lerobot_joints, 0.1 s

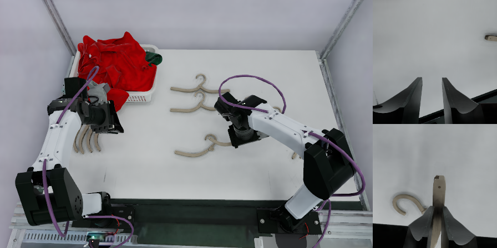R joints 38 94 70 -66 18 116, 252 -139 84, 17 -24 -96, -97 -23 -11, 11. L joints 9 75 59 -52 27 -2, 268 271 139, 40 -38 -83, 0 -91 42, 25. Camera -156 15 947, 48 2 -87, 3 -100 -1
{"right_j1.pos": 37.9, "right_j2.pos": 94.3, "right_j3.pos": 70.2, "right_j4.pos": -66.2, "right_j5.pos": 17.9, "right_j6.pos": 115.6, "right_grip.pos": 12, "left_j1.pos": 8.7, "left_j2.pos": 74.7, "left_j3.pos": 59.3, "left_j4.pos": -51.6, "left_j5.pos": 26.5, "left_j6.pos": -1.7, "left_grip.pos": 27}

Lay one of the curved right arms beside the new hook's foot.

{"right_j1.pos": 38.4, "right_j2.pos": 96.9, "right_j3.pos": 71.9, "right_j4.pos": -74.1, "right_j5.pos": 19.4, "right_j6.pos": 117.5, "right_grip.pos": 0, "left_j1.pos": 13.0, "left_j2.pos": 73.4, "left_j3.pos": 53.0, "left_j4.pos": -42.1, "left_j5.pos": 23.0, "left_j6.pos": 7.0, "left_grip.pos": 27}
